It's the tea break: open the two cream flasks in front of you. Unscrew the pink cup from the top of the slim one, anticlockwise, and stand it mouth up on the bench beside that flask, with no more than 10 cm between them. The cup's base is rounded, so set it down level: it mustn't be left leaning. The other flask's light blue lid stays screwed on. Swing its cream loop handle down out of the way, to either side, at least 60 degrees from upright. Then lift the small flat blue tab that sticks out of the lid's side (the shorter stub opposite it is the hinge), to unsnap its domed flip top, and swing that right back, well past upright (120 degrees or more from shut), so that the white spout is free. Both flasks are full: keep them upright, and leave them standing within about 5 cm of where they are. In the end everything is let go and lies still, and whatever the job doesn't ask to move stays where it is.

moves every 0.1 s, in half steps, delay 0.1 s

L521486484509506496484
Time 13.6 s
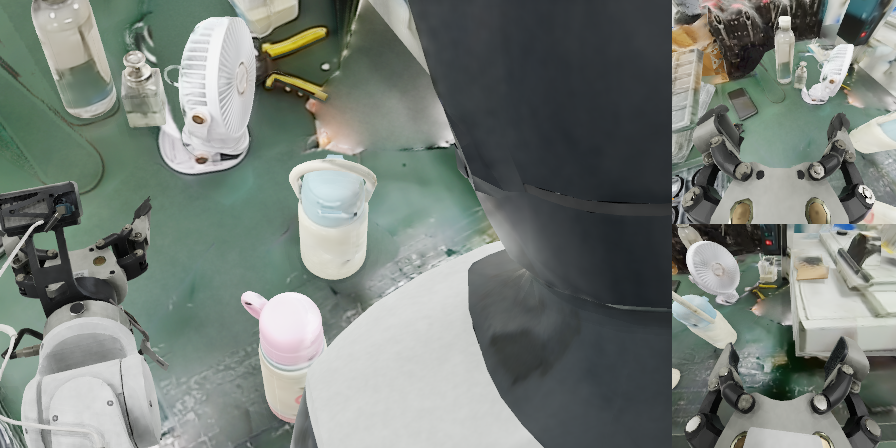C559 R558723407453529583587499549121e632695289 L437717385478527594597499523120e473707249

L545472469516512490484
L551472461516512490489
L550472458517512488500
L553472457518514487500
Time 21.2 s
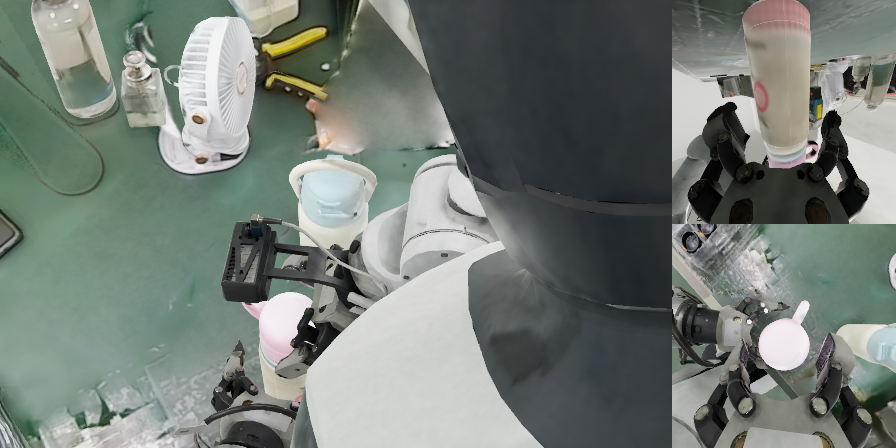C559 R488728356442582503513506599097e598687380 L491747357528542586406494534104e479693227

R497504501 L503506513
R497504501 L503508513
R498504499 L502506510
R498502499500498500460 L500502504498500499460
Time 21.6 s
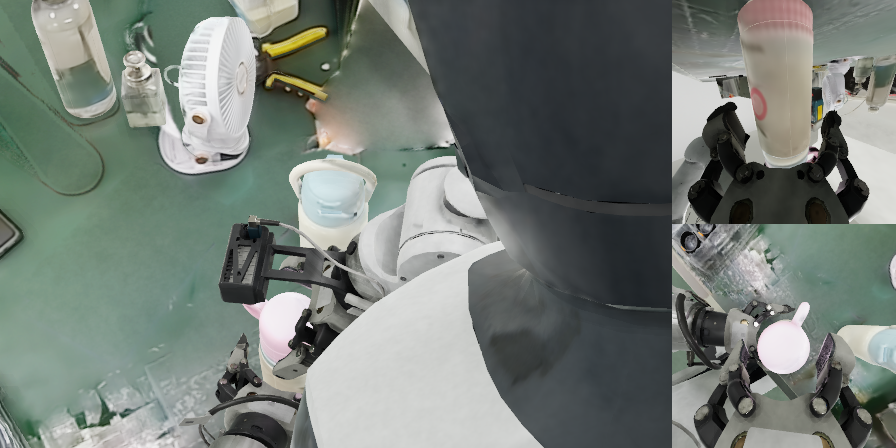C559 R488729356442582503513506599097e597687380 L491748359528542586406494534104e480695229

R498500499500498500460 L500500500498500499460
R500500500500500500460 L500498500500500500460
R500498500500500500460 L500500500500498500460
R500500500500500500460 L500500500500498500460
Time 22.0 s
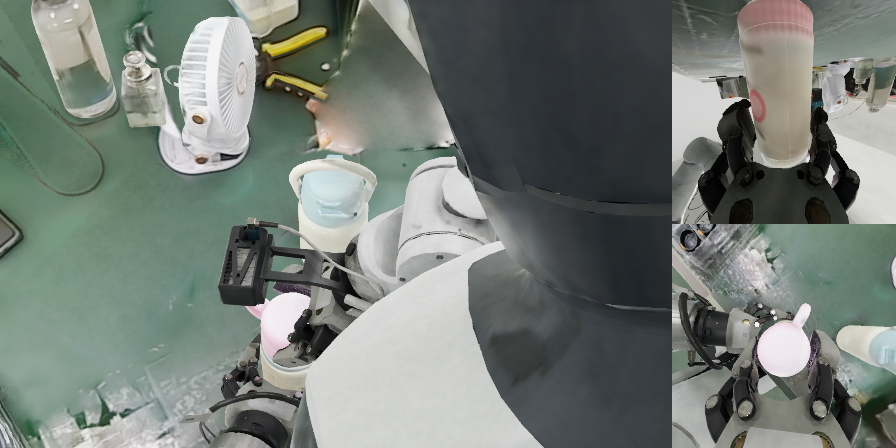C559 R488729356442582503513506599066e597687380 L492748359528543586406494534076e480696230

R500500500500500500460 L500500500500500500460
R500500500500500500460
R500500500
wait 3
R498500499500486500490 L500500500500512500490
R499500497500470500490 L503500499500522500490
R501498498500464500490 L503500499502528501490
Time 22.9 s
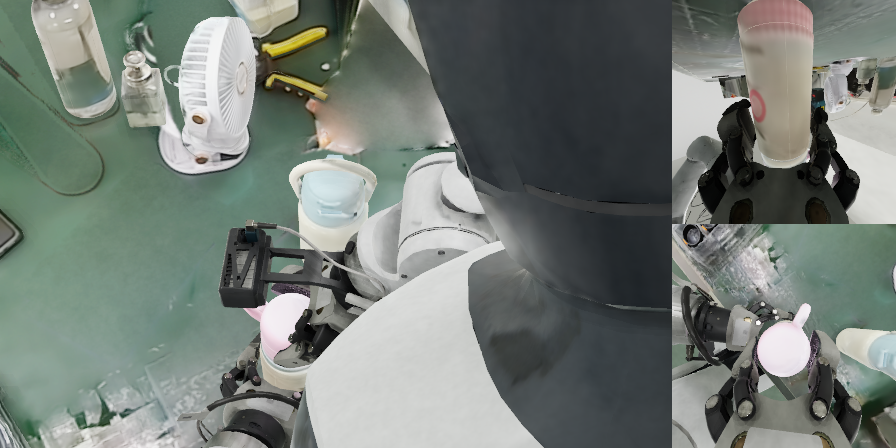C559 R487729355442582499505505600066e598687380 L492748359532543585408495538076e478696231

R500498500500464500490 L503500499502530501490
R500500500500466500490 L500500500499530502490
R497500501500466500490 L497500501499528502490
R497500501500466500490 L497500501501528503490
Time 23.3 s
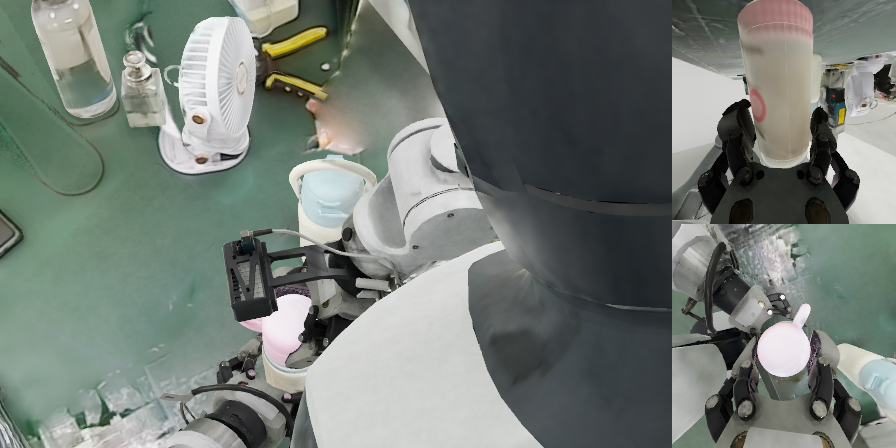C559 R488729354445582483479505598066e599684382 L493748359549542576418495556076e468698235

R496500503499466502490 L496500503501528503490
R498500504499466502490e489496504 L496500503501528503490e417496537
R498500504500466500490e483496503 L496500503501528503490e409490539
R499500502500468500490 L496500500501528503490
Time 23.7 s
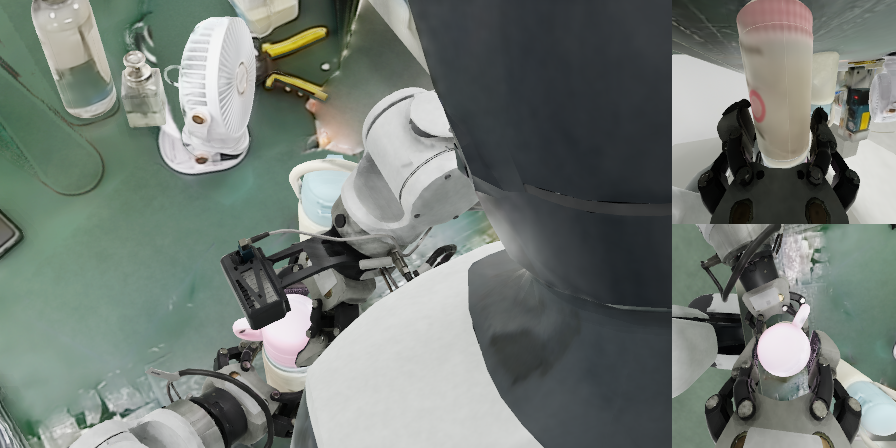C559 R488729354451582469454506588066e597681384 L494748358564542564431495572076e456699241

R498500504500468500490 L496498503502528501490
R500496504500480500490 L496498503502516501490e444486532
R499492506 L496498504e449480517
R499494502
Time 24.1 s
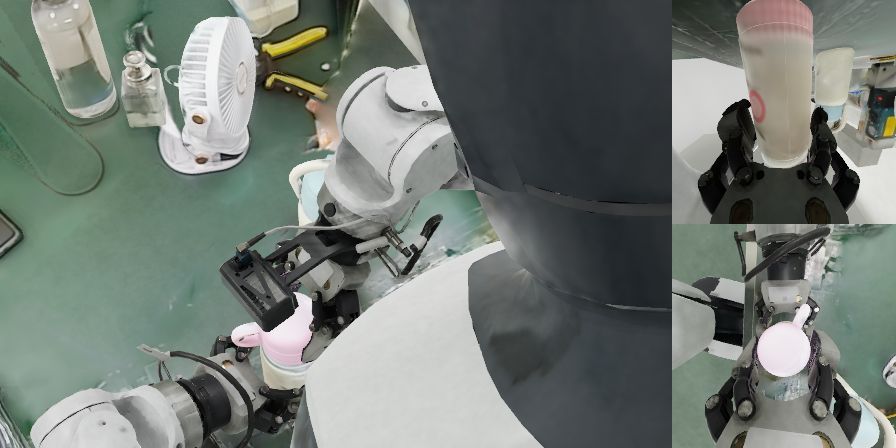C559 R488728354457581461439506579065e593680385 L493748358572542555441494581076e445697248

hold
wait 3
R501502503
R501506503
R501506503502502501532 L499500502500500500531e481490506
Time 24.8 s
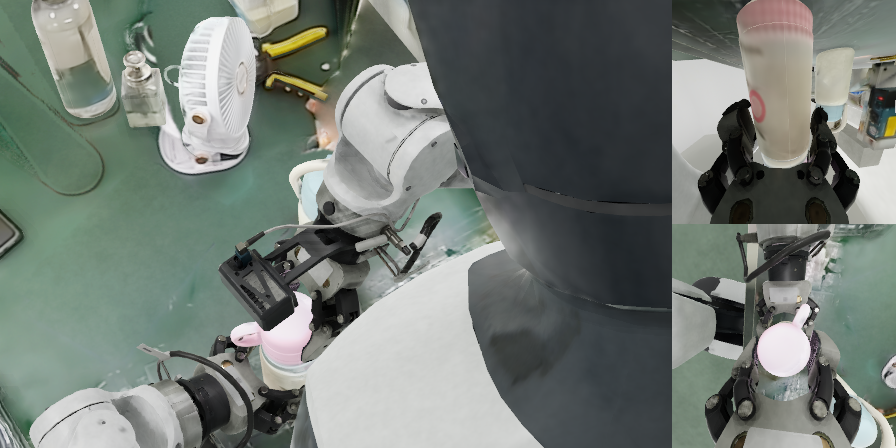C559 R488728353457581460438506579065e593680385 L493748358572542555442494581076e442696248

R501506503503502499532 L499500502500500500531e481490506
R503504499501500498527 L501500498500502500526
R502502496498498499508 L501502498500500500508
hold
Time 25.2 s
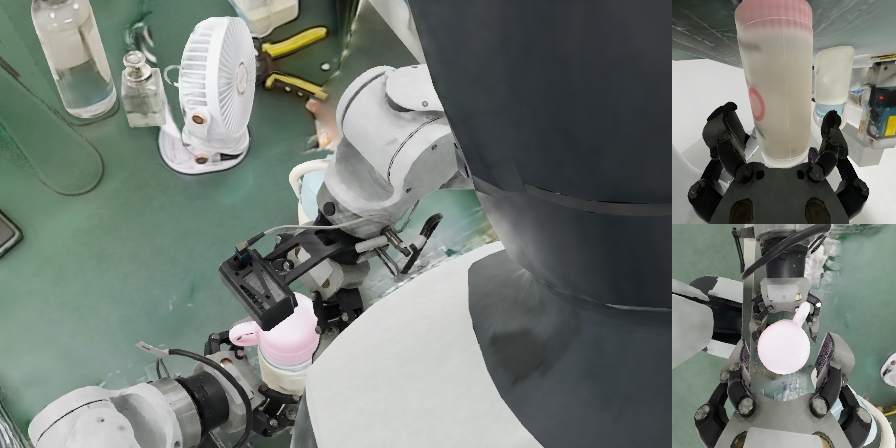C559 R488729354457582462439505579095e593680385 L493748358572542555442494581104e440695249

hold
hold
R509472504 L495484497504510487500
R516442513 L489466495511518474500
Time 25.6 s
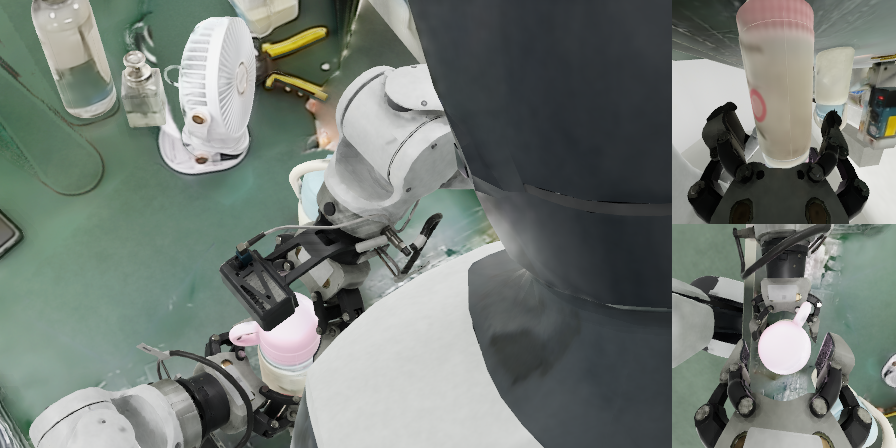C559 R489728354458582461439506579096e594679385 L494747358574540554443495582105e439695250

R513424522 L479470496510518476500
R512424521 L484476496508516479500e453480544
R512434517 L487480498507514481500e453476544
R508464529497516496460 L488478496506518479495
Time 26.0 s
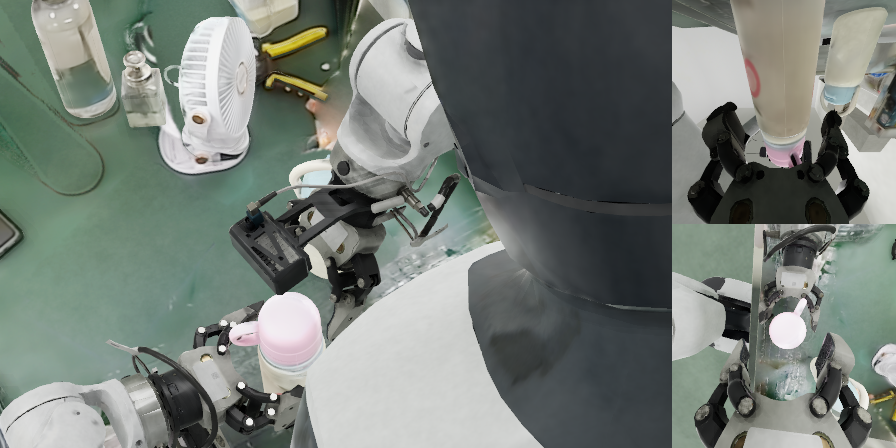C559 R492717356458582460439507579096e596674387 L492741357585523548452498587105e434693255

R505488538493530492460 L493470496506522474495
R505498543489534490460 L496462503505524471500
R506498541487532491460e520480505 L500458504504522470500e479494572
R504500527491520496460e514478507 L501474507502514483500e476484553
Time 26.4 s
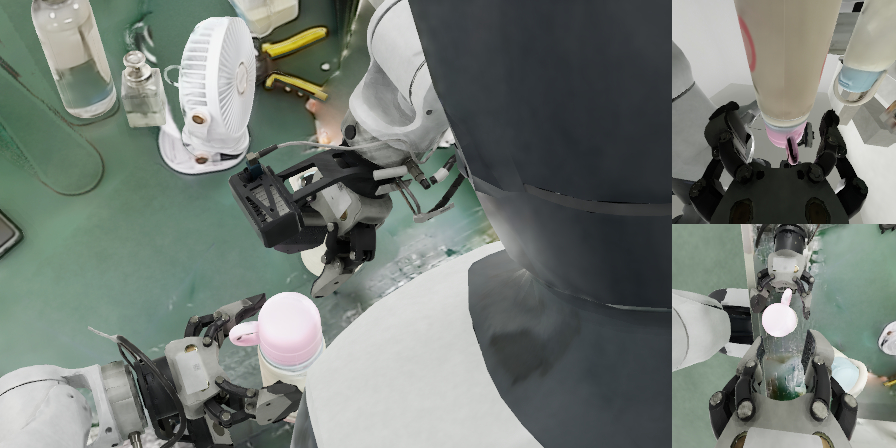C559 R493712363455582463455515588046e599671388 L491732355594501533467502594100e430692266

R504502527496518496462 L502482505502512487500
R504500524492520494477 L505476503502514483500
R505500525492520494493 L507476504502514483500
R504498520496512496500 L504484504501510489500e488488541
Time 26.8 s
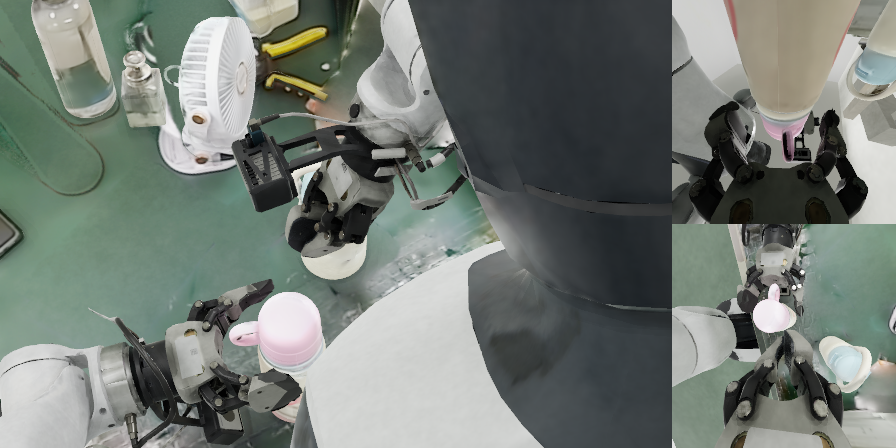C559 R494712368454582465469522593000e601669389 L492727356596488524477505597100e427691275

R503498517497510496500 L503494504500504496460e483480530
R501498516496512498500 L498502499500502500460
R501498516495514497500e509484504 L498504499499500502460
R503498517495514497500e507482504 L497502501499500502460
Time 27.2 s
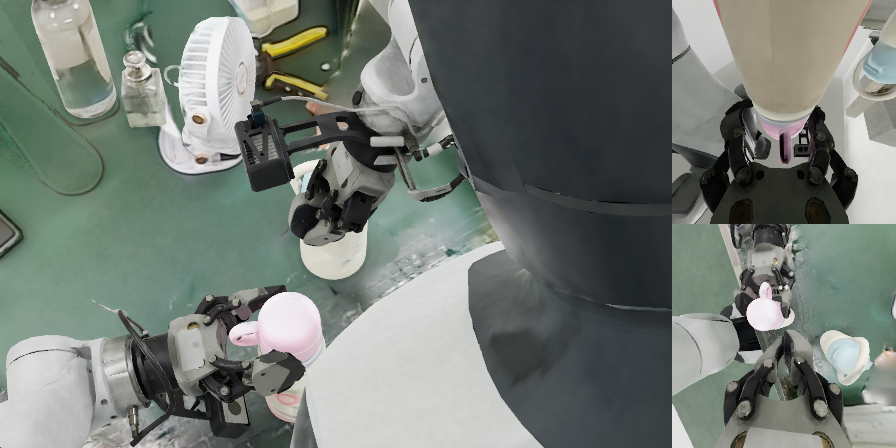C559 R494712371453582467478525594000e602668389 L492726356596484521480506598066e426689280

R504500520496512496500 L500502500502500501460e486482515
R502500514496510498500 L500502500500500500460e483478521
R501500507 L498502499499502502460
hold
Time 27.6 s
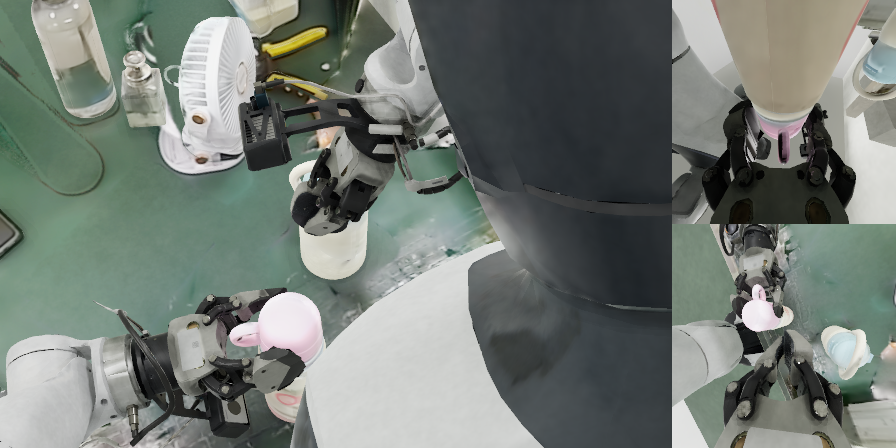C559 R494712374452582468486528595000e603666389 L492726356597484521480505598063e424687282

hold
hold
R503500517493514496500 L500488500
R505500534488528492500 L500476500
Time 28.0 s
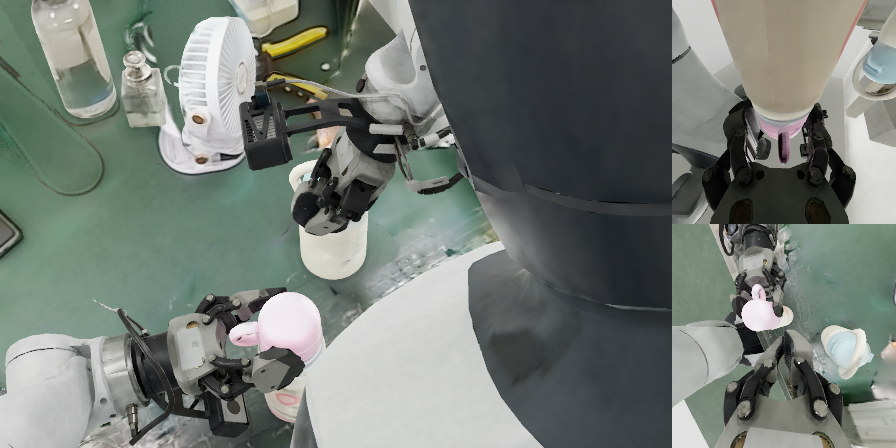C559 R495712374451582468488529595000e603666389 L492726356597485521480505598063e424686282

R507500539487532491500 L500456500
R504500531489526495500 L500450500
R504500527491520496500 L500452500e473462500
R502500514495512497500 L501472498e478468509
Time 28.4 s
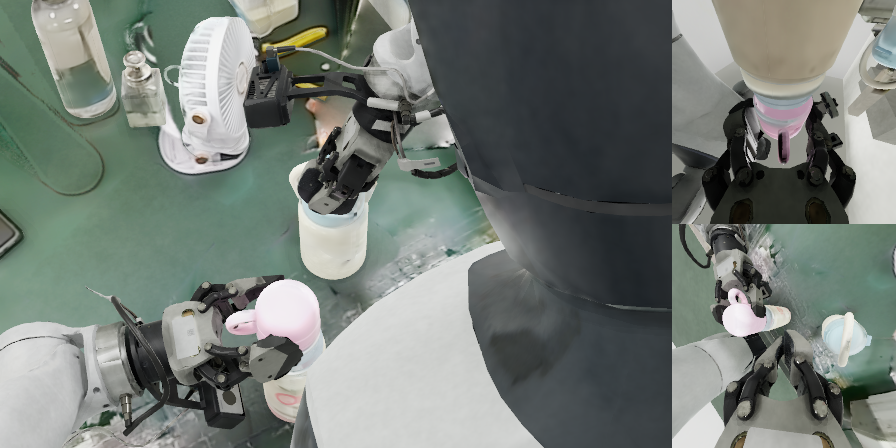C559 R495712380450582471506536593000e605666389 L492719356597485521480505598063e421684280

R503500513496510498500 L501478498
R503500513495510497500 L503476499
R502500514495510497500 L502474501
R501500512496510498500 L500478500e485476508
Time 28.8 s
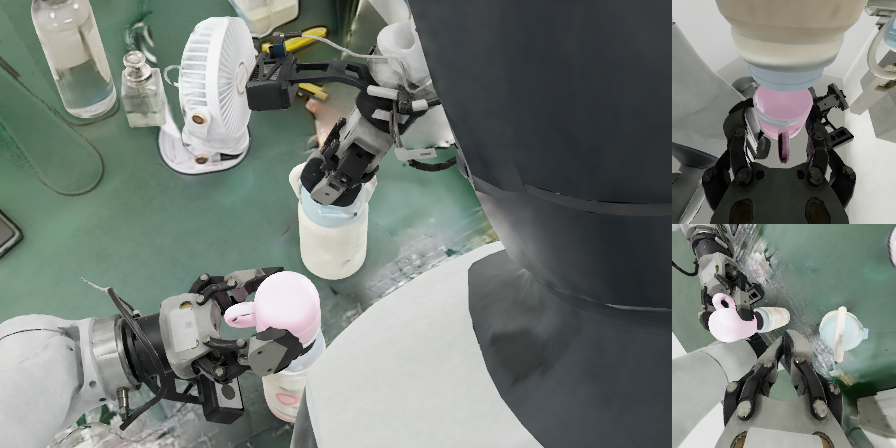C559 R496712383449582472515540590000e605666389 L492714356597485521480505598063e418678280

R500500509496508498500e503488504 L499478502e486472511
R500500509496508498500e503488504 L500482500
R503502513497508496500 L502482501
R504502509497508496500 L502482501
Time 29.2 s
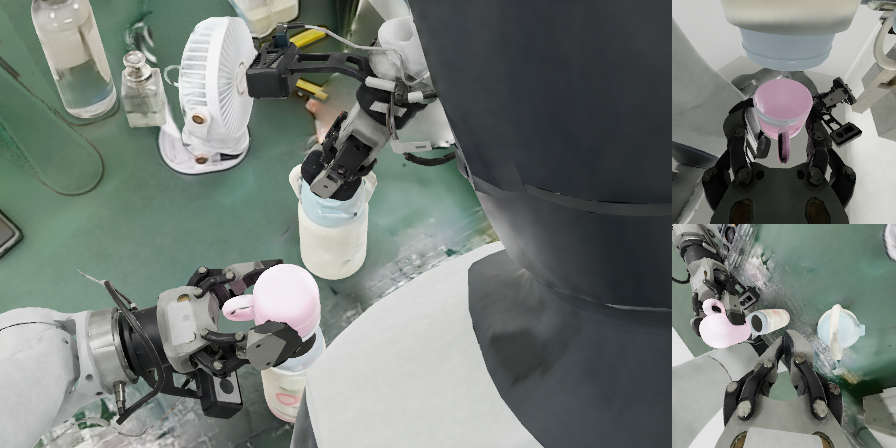C559 R496712385448581473520542589000e605665389 L492711356597485521480505598063e416675281

R502500505 L500488500
L499492502e494488508
L499496502e496488509
L499496502
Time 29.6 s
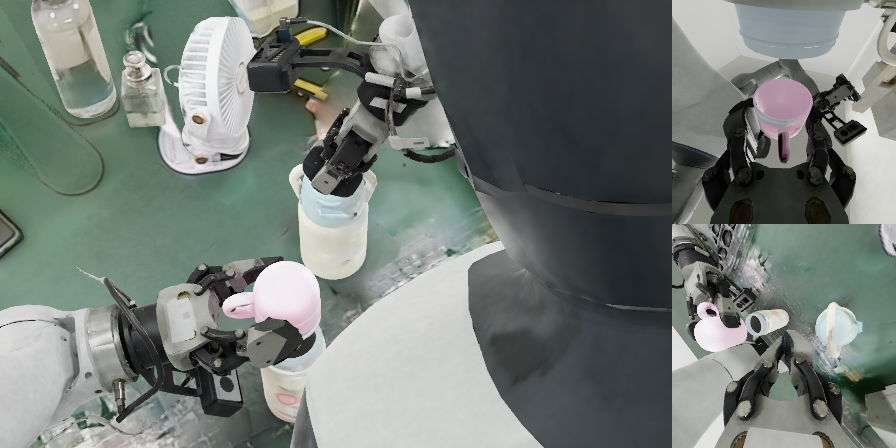C559 R496712386449582474524543587000e606665389 L492709356597485521480505598063e415674281

L499496502
L499496502
hold
hold
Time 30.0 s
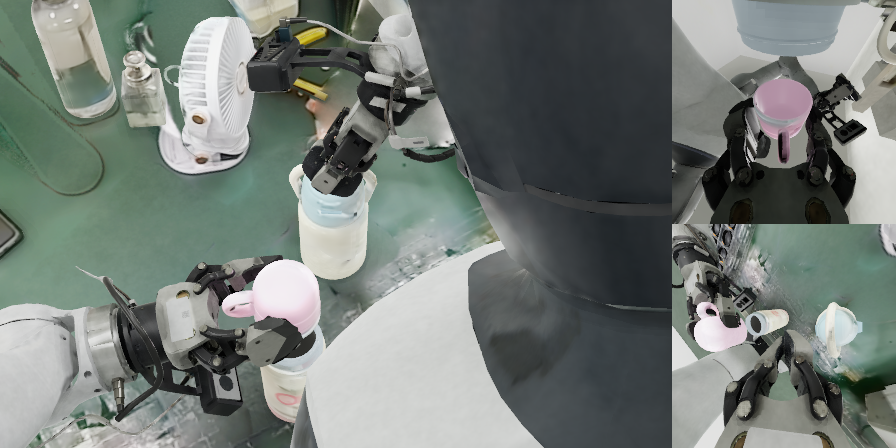C559 R496712386449582474524543587000e605665389 L492709356597485521480505598063e415673281

hold
hold
hold
R504502515495514497500 L496498500513490504490
R506502532487528496500 L492496498527482509490
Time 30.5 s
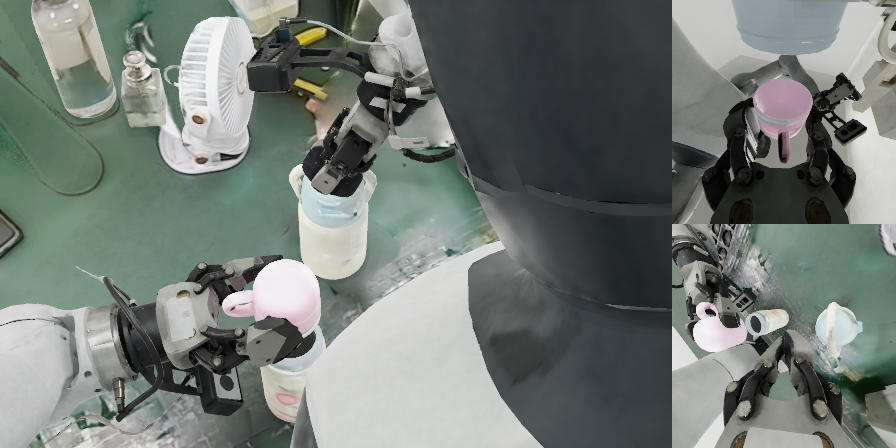C559 R496712386449582474526543587000e606665389 L492709356596484522478503598063e414672281

R506500541485534495500 L490500493530480513490
R505498543485534495500 L493500492529480514490
R505498543485534495500 L493498492529480514490
R506500546485534495500 L491498491529480514490
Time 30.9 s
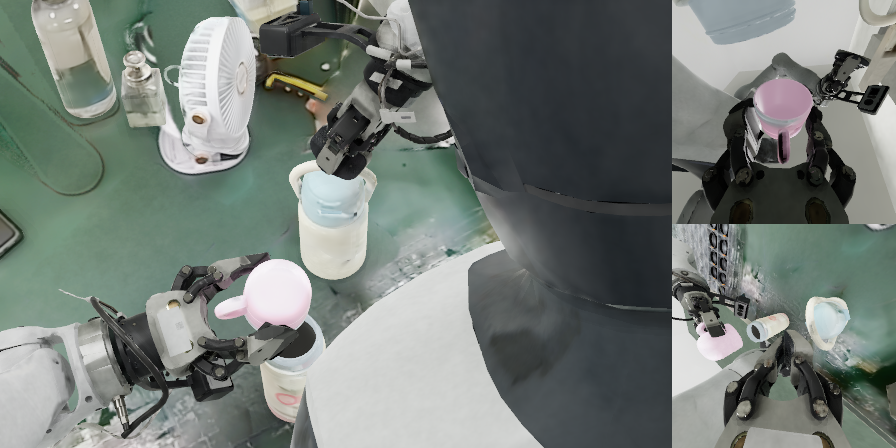C559 R497713394447582477546550573000e607666389 L490708356594487533465479591063e413670275

R505500543487534496500 L490498493528480516490
R505498543487536496500 L490498493528480516490
R506498541484534496500 L492498494528480516490
R505498543484534496500 L492500494527480518490
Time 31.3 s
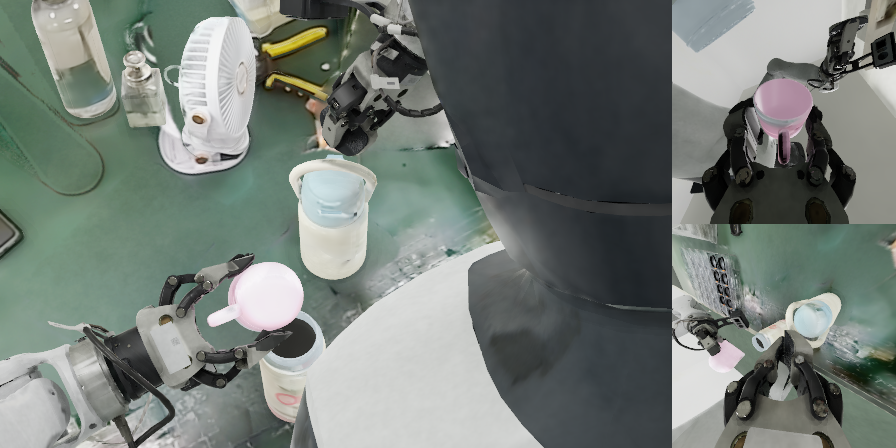C559 R499713402446582482564555553000e607666389 L487707356589489544456456578063e412666268

R505500543484534496500 L492498494526480520490
R504500540486534497500 L490498493526480520490
R504500540486534497500 L491498491525480521490
R504498540484534496500 L491500491522480522490
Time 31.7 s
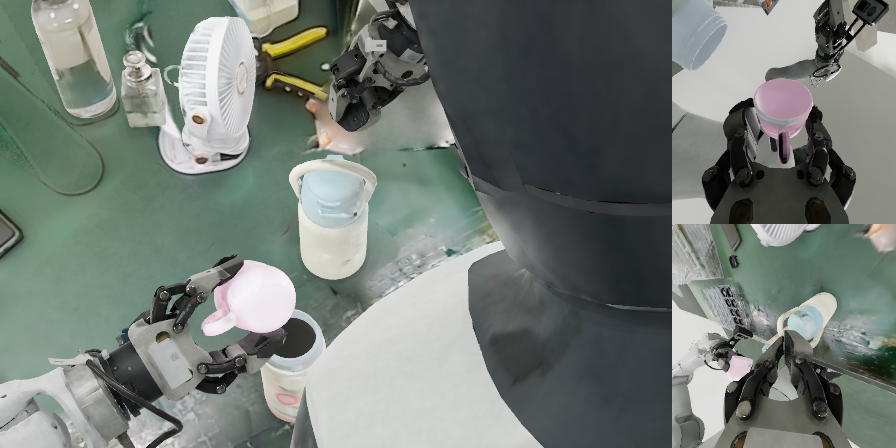C559 R500713411444582486577557529000e607668388 L485706355583491555453435560063e411662263

R503498526489520499500 L492500494522482522490
R499498511497506501500 L492500494524482523490
L492502494524480523490
L491504491521480524490
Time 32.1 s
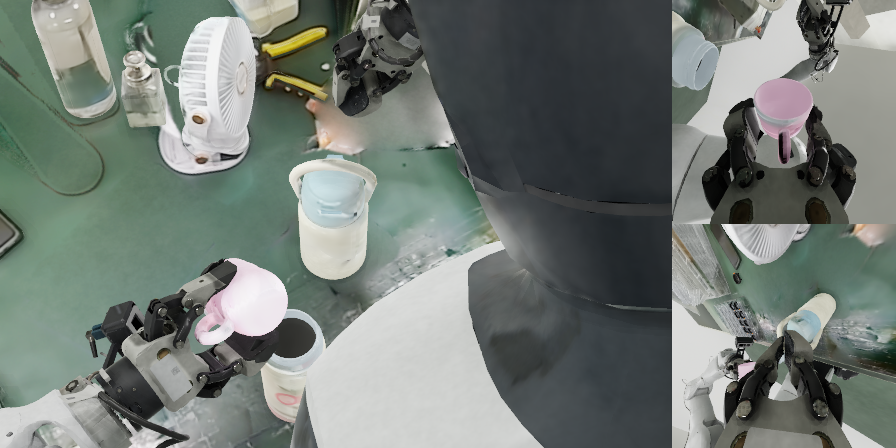C559 R501713415444582488580557517000e606669388 L483706354575494565459418540063e411657259

L491508491519482525490
L492508494519482525490
L492508494518482527490
L493508492518482527490
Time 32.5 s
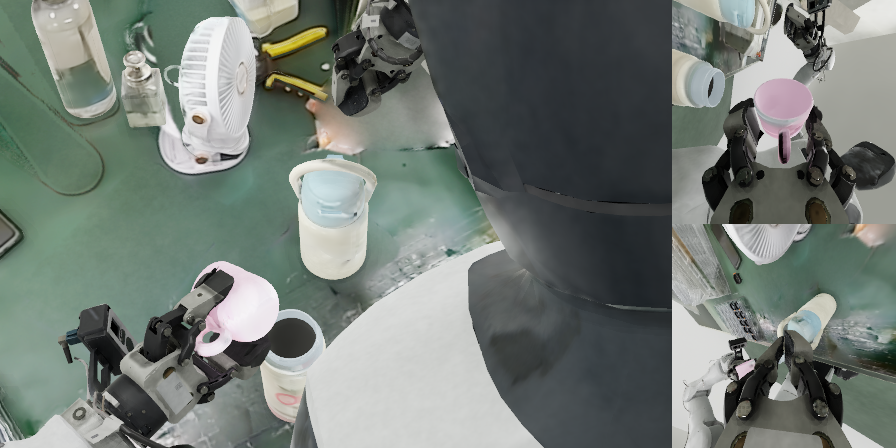C559 R500713415444582488580558517000e606669388 L481707354568496573470408523063e411655257

L490510493517482529490
L490512493517482529490
Re504486504 L490514493517482529490
Re504484504 L492518494514482530490
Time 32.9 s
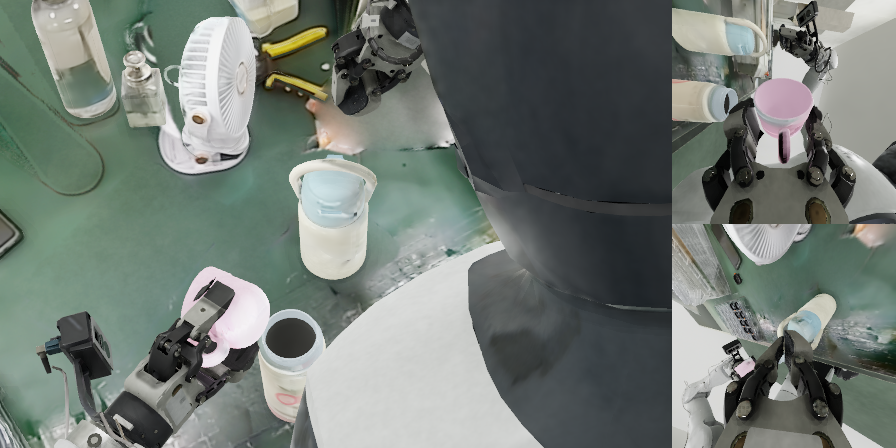C559 R500713415443582488580558517000e606669388 L478708353557499582492400505063e411653255

L490520493513482529490
L490520493512482530490
L490524493511482532490
L493526492512484530490e509520487
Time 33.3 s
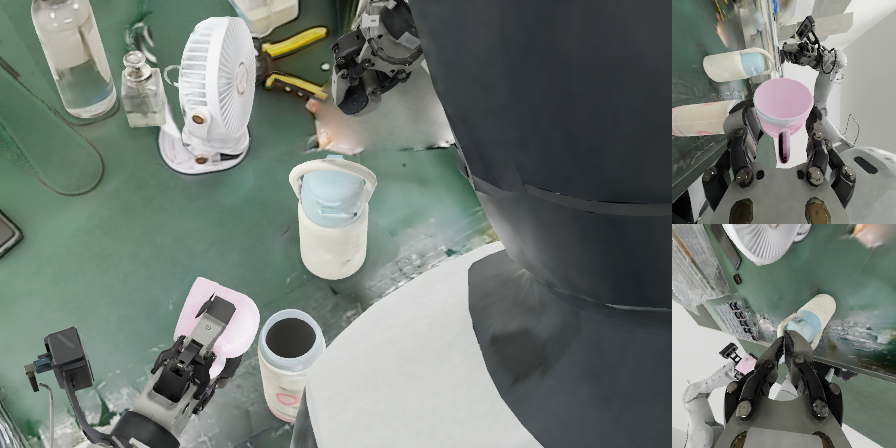C559 R500713415444582488580557517000e607667388 L476712352545502589515401494063e412654254

L491530491511484532490e509524487
Re504484504 L487534494508482533490
Re504482504 L487534494508482533490
L489534495508484533490
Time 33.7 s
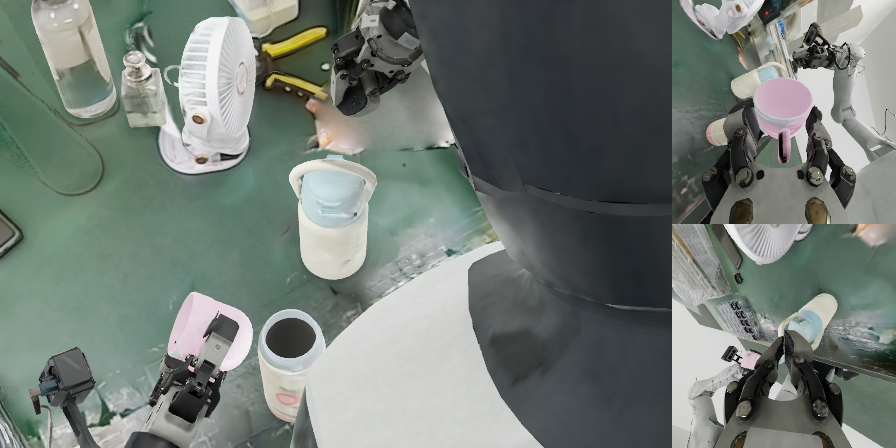C559 R500713415443581488580558517000e607666389 L474717351535504593537408490063e413657252

L490538493505484534490
L490538493503484535490
L491540491503484535490
L490540493503484535490
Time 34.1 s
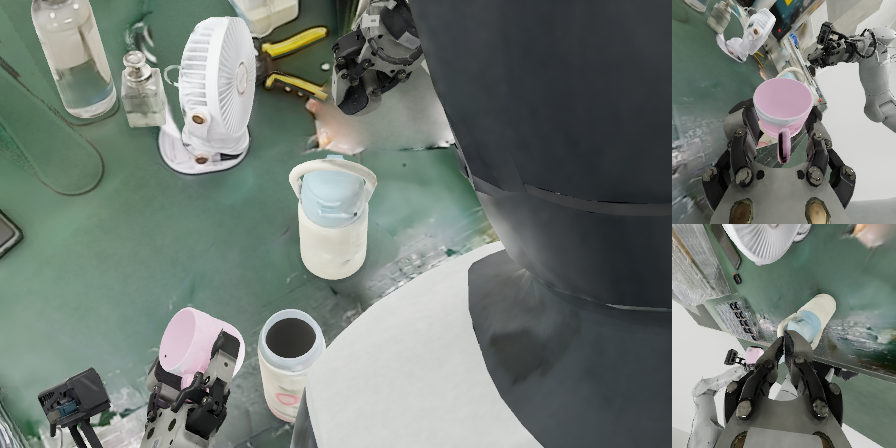C559 R500713415444582488580558517000e607665389 L471724351521507597563423492063e415663252

L490542493503484535490
Re504484504 L490540493500484536490
Re504482504 L491542491498484535490
L490540493498486535490
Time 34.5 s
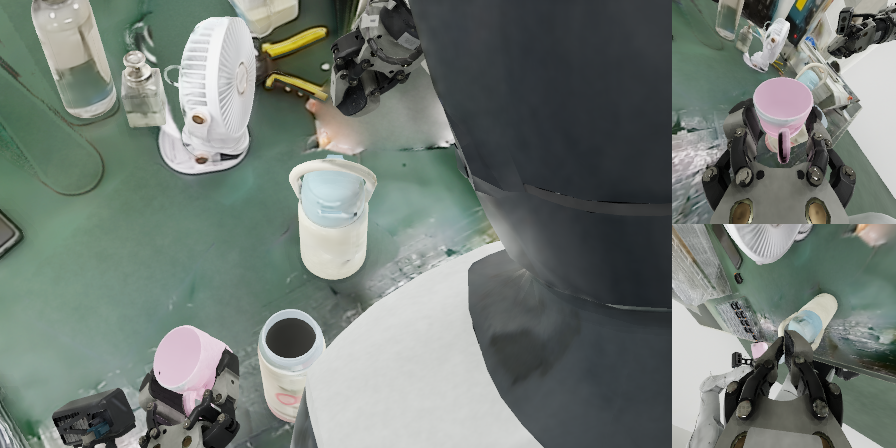C559 R500713415443582488580558517000e607664389 L468732350507510599582442500063e418670251

L490542493497486537490
L490540493496486536490
L493538492494486535490
L493536492493486537490e530536490
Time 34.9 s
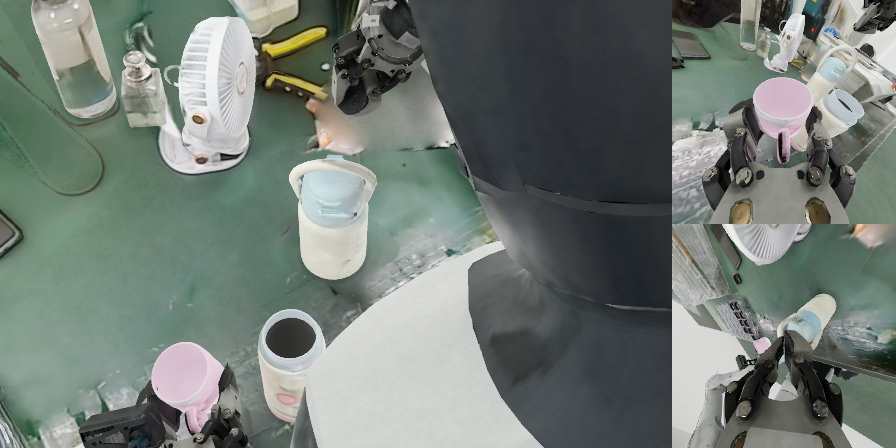C559 R500713415444582488580558517000e607663390 L465740349494513599593466510063e422678251

L495536493493486537490e532538489
Re503482504 L492536494491486536490
Re503480504 L494544495493492523490
L496546496497496510490
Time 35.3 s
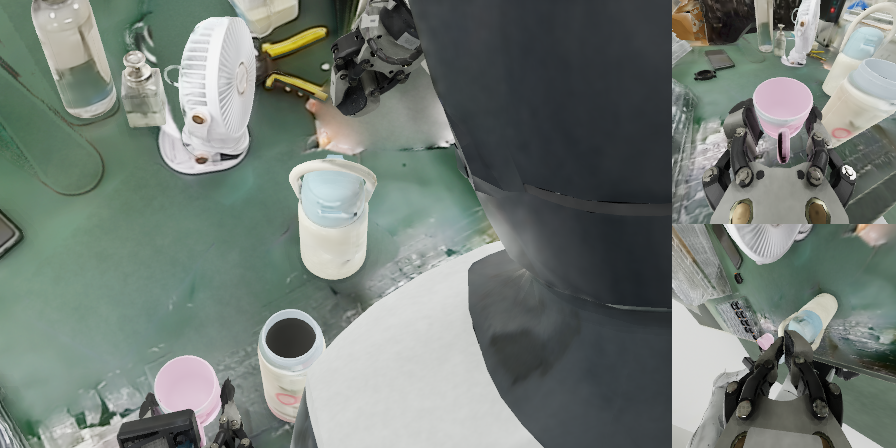C559 R500713415443582488580558517000e608661390 L464747348482515597598491520063e427684251

L496540496499498506490
L498532499
L500528500
L500522500e520514492
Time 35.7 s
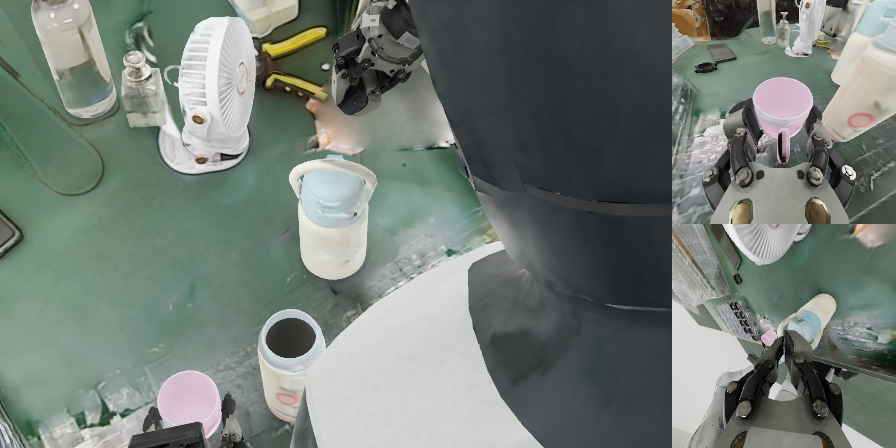C559 R500713415444582488580558517000e608660390 L463755347480516597598495521063e431688251

L500516500e518512491
Re503482504 L499518497
Re503482504 L501518498
L501516498
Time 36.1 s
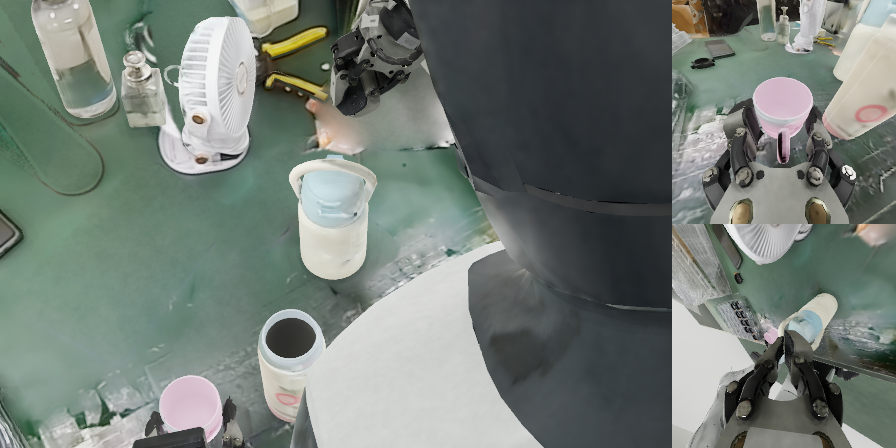C559 R500713415443582488580558517000e608659390 L463758347480516597598495521063e434691251

L500514500
L502508501
hold
hold
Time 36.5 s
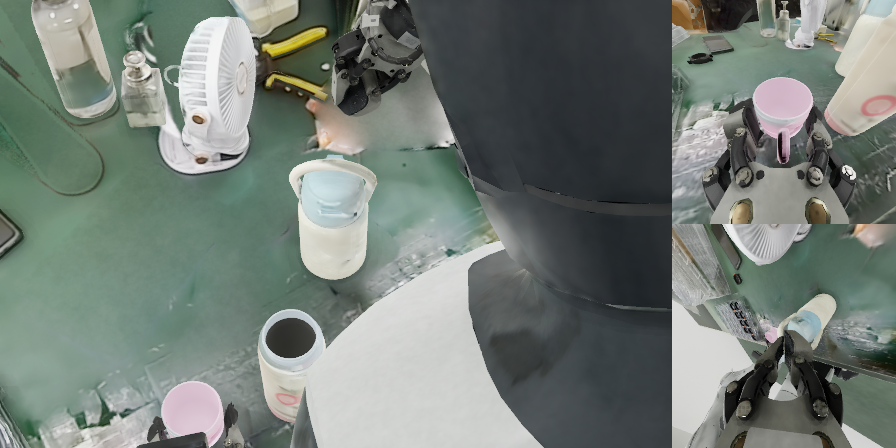C559 R500713415444582488580558517000e608658390 L463761347480516597598495521063e435692251

hold
hold
hold
L500500500
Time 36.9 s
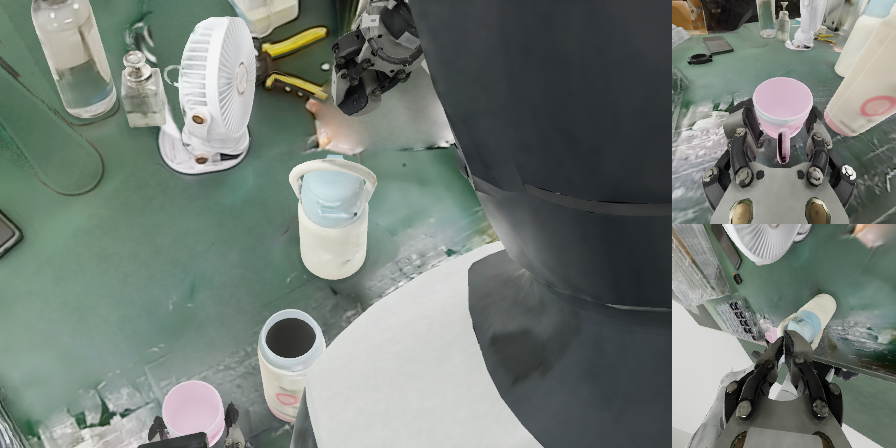C559 R500713415444582488580558517000e608658390 L463761347480516597598495521063e435692251

L500504500
L500506500
L500506500
L500506500
L500506500
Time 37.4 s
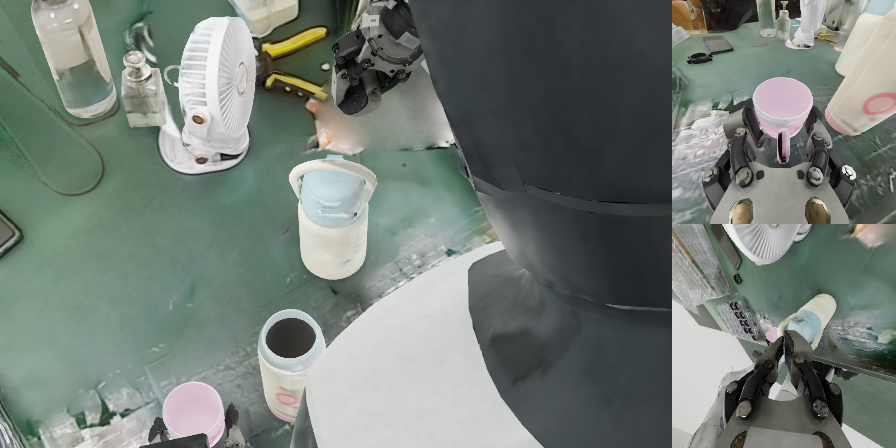C559 R500713415444582488580558517000e608658390 L463762347480515597598495521063e436693251

L500506500
L500506500
L500506500
L500506500
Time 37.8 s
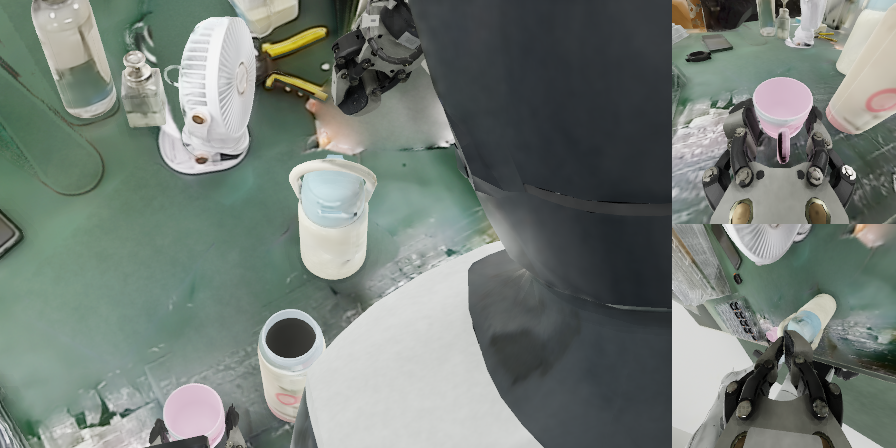C559 R500713415444582488580558517000e608658390 L463763347480515597598495521063e436693251

L500506500
L500500500
hold
hold
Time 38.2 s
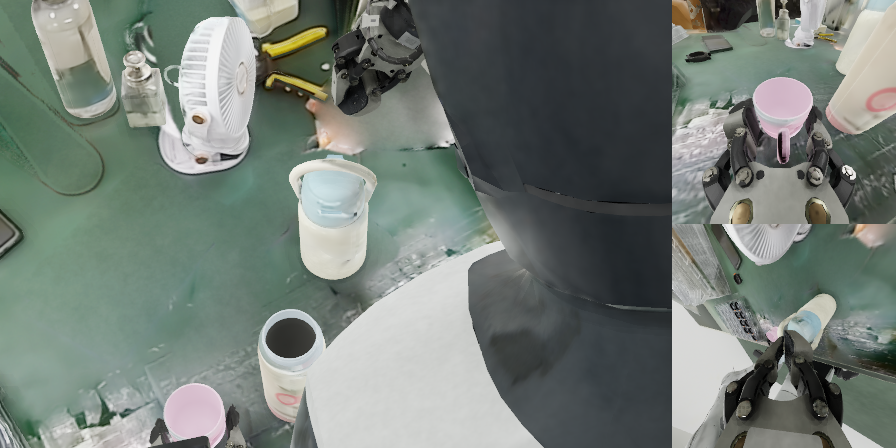C559 R500713415444582488580558517000e608658390 L463763347480515597598495521063e436694252

hold
hold
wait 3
R493528492 L500500500502500501530
R487558487 L500500500502500501530
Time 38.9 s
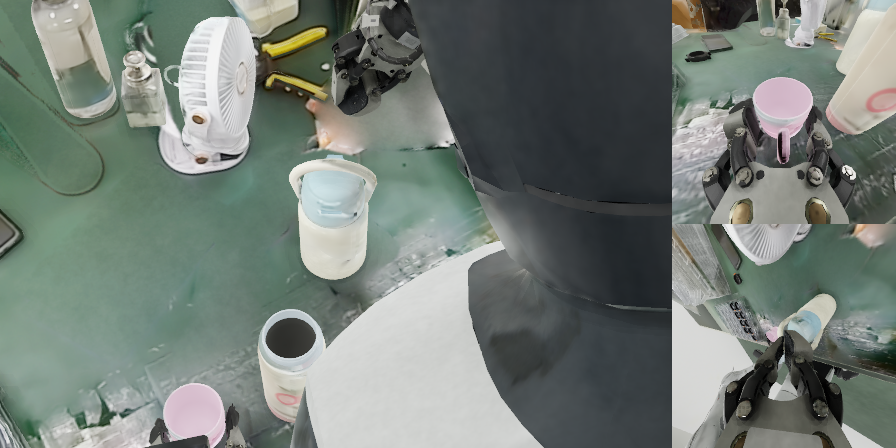C559 R500713415444582488580558517000e608658390 L463763347480515597598495521063e436693252

R490552484 L500500500500500500526
R493536474 L507482477500500500508
R489526463 L511466452
R493518465 L511476456
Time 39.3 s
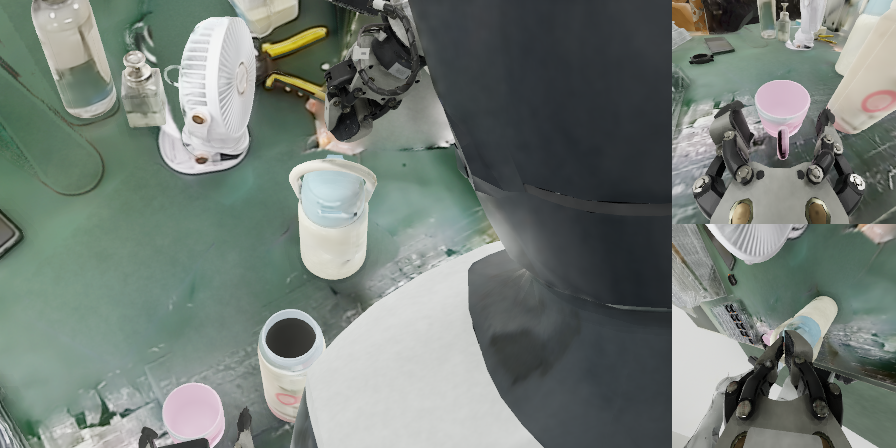C559 R498722412444582489580557517000e607662390 L463760345479514597598495522091e435692250

R496504458 L507468463500502500522
R497496447 L503448463500504500522
R496502431 L500444478500520500515
R496508433 L496448496500534500500e444428496
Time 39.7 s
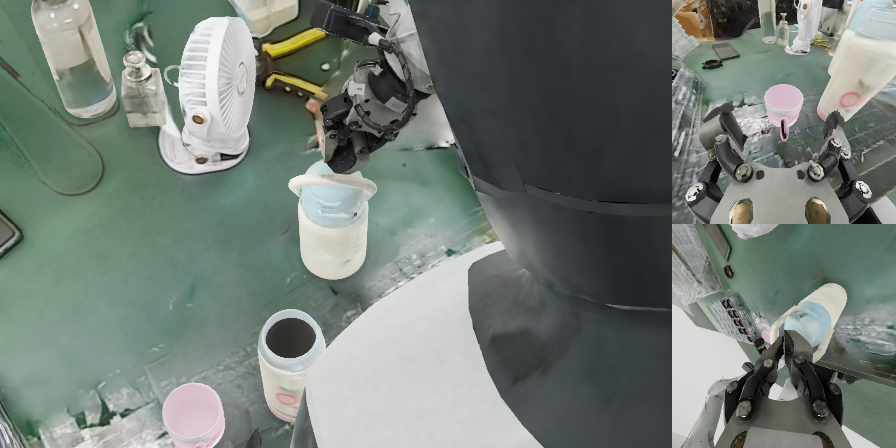C559 R497724402444582489580557517000e609665389 L464752337483515597598495518111e430684246

R497514434e510508494 L482448518501538503500e441422506
R496518436e507508495 L478444527501538503500
R499528444 L481448542504538502500
R497534447 L484454550504538502500
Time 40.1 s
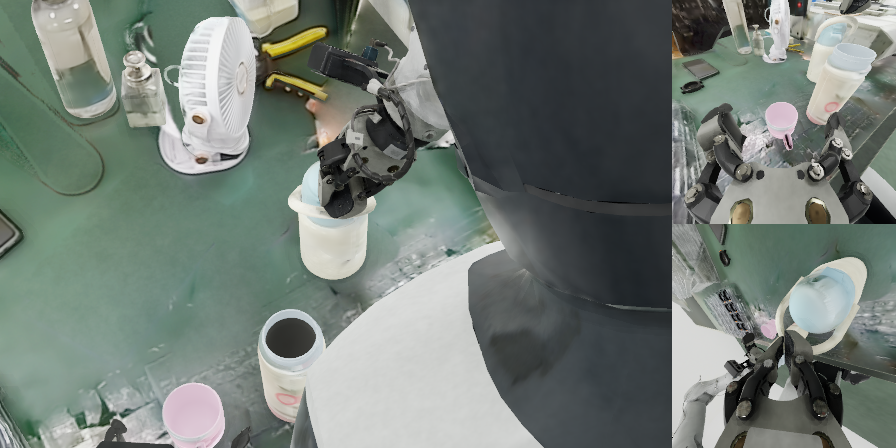C559 R497726391443582489580558517000e610668387 L463742340510515598599495491113e420670248

R496542451 L488464559504536502500
R494544454 L489472566504536504500
R498528472e494496504 L495484573504534504500
R499512488e496482509 L495492578503530504500
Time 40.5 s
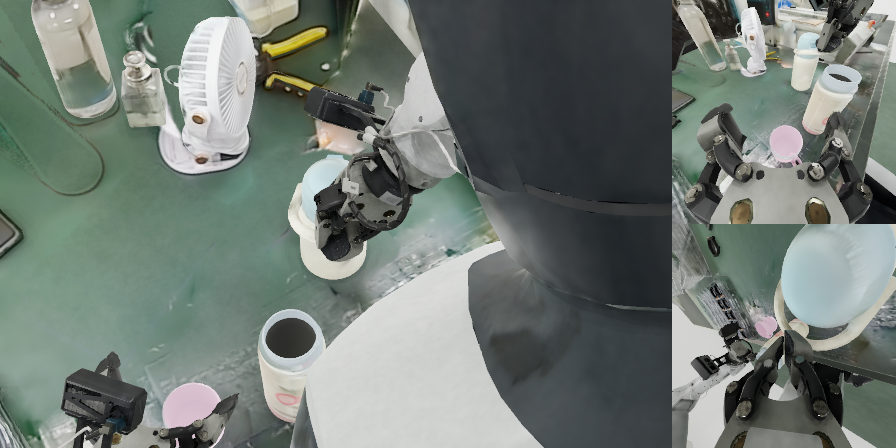C559 R496734382443582488580558516000e610672386 L462737352536514592593495464113e415664252

L498496557504520502500
R505472498 L500500558504518502500
R509444491 L508508564502524501500
R505442494 L503502562504520502500
